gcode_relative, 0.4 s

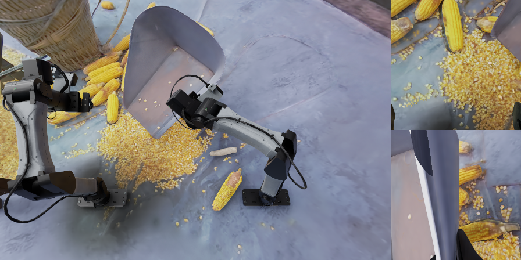R 321 -56 305, 83 -10 -54, -43 -72 -54, 4. L 278 392 322, 46 0 -89, 0 -100 0, 98. Camera -166 -32 972, 46 -1 -89, 0 -100 1

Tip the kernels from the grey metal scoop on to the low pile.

T1 G91 G1 X5.1 Y6.9 Z9.6 A-1.5 B-1.6 C2.8 S0.0
